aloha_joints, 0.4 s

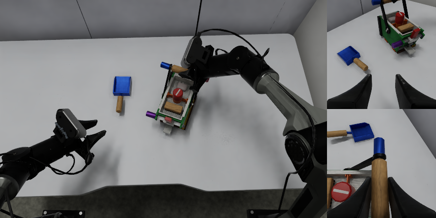R joints 17 110 -82 43 39 -83, 436 -60 164, 33 63 -71, 93 -37 10, 21. L joints 11 71 -20 91 -44 -49, 256 193 150, 55 -64 -53, -76 -65 0, 34. Camera 9 2 853, 40 0 -92, -1 -100 -1
[0.197, 1.239, -0.342, 1.596, -0.770, -0.847, 0.34, 0.296, 1.928, -1.435, 0.754, 0.687, -1.441, 0.21]

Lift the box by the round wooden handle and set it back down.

[0.197, 1.239, -0.342, 1.596, -0.770, -0.847, 0.34, 0.379, 1.790, -1.301, 0.722, 0.646, -1.351, 0.00]
